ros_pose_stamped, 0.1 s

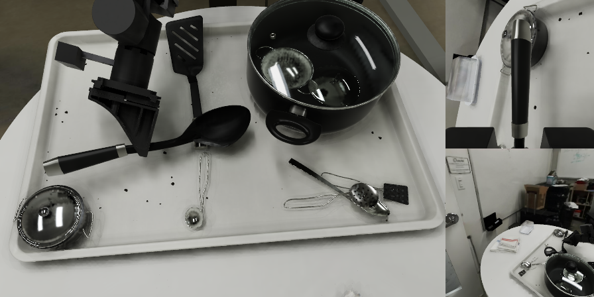R 656 -127 58, 83 -24 -50, -55 -25 -80, 9. Camera 901 0 539, -45 0 -89, 0 100 -1
pose: {position: {x: 0.6563, y: -0.1266, z: 0.0583}, orientation: {x: -0.649, y: 0.572, z: -0.454, w: 0.213}}
gripper: {position: 0.0093}

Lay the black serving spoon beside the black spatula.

pose: {position: {x: 0.6460, y: -0.1458, z: 0.1023}, orientation: {x: -0.728, y: 0.482, z: -0.442, w: 0.209}}
gripper: {position: 0.0000}
